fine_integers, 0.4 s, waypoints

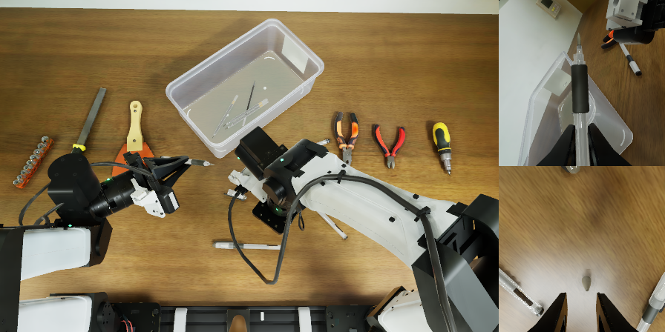R 206 -68 54, 1 1 -100, 80 -60 0, 21. L 275 113 138, 52 -84 -15, -62 -25 -74, 9. Camera 39 -1 747, 36 -1 -93, 1 -100 1
20599,-6785,5403,-28059,-14022,-127,2118,27534,11323,13838,13665,-18544,19720,906

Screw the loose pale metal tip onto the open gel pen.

20061,-7252,4026,-28317,-13627,140,2218,27556,11326,13857,13679,-18545,19726,0
